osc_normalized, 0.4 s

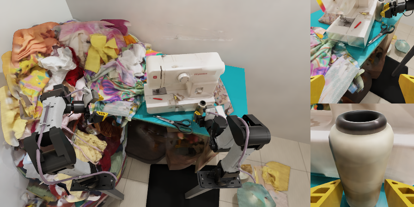R 353 -267 63, 94 20 -26, 21 -98 2, 49. L 297 258 218, 32 -84 -45, -93 -36 1, 92. Camera -140 27 888, 56 -2 -83, -2 -100 2

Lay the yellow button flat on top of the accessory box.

[0.004, 0.001, 0.003, 0.006, -0.002, -0.002, -0.52, 0.000, 0.000, 0.000, 0.000, 0.000, 0.000, -0.99]
